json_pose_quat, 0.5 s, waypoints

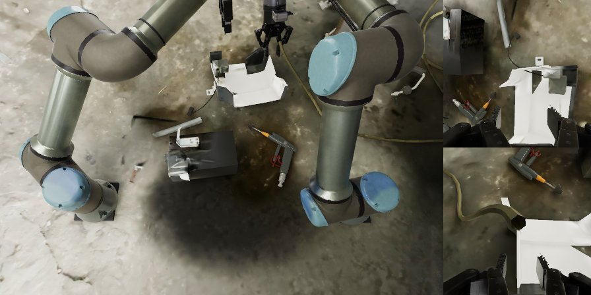R 543 -187 155, -46 -8 -88, -16 99 0, 40. L 542 -11 280, -46 -8 -88, 87 14 -47, 60. Camera -169 -2 976, 37 0 -93, 1 -100 0
{"right": {"position": [0.543, -0.187, 0.155], "rotation": [0.241, 0.080, -0.967, 0.019], "gripper": 0.040}, "left": {"position": [0.542, -0.011, 0.280], "rotation": [0.156, -0.628, -0.740, 0.184], "gripper": 0.060}}

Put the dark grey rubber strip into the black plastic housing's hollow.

{"right": {"position": [0.517, -0.369, 0.166], "rotation": [0.132, 0.054, -0.986, -0.088]}}
